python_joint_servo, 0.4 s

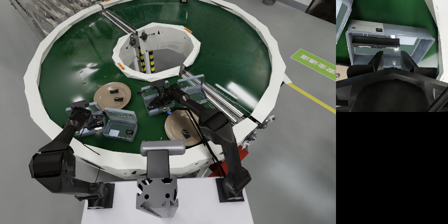R joints 36 126 -104 1 46 11, 453 7 62, 38 27 -88, -41 91 10, 29. L joints 3 88 -53 25 42 -35, 333 389 71, 32 31 -90, -42 89 16, 29. Camera -128 -18 877, 54 -2 -84, -6 -100 -2
right.servo_j([0.622, 2.198, -1.813, 0.009, 0.798, 0.194])
right.gripper.move(0.029)
left.servo_j([0.059, 1.543, -0.931, 0.428, 0.726, -0.610])
left.gripper.move(0.029)

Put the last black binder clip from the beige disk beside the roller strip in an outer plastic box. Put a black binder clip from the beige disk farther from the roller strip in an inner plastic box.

right.servo_j([0.669, 2.066, -1.725, -0.106, 0.847, 0.484])
right.gripper.move(0.028)
left.servo_j([0.138, 1.380, -0.985, 0.252, 0.871, -0.310])
left.gripper.move(0.028)
